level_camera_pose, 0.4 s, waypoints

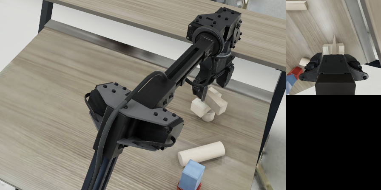R 137 503 432, 1 100 -1, 79 0 62, 55. Camera 603, 0 78 63, 100 0 0
R534626358501600499579500562055

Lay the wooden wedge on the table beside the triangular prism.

R534632359502600500578499562056
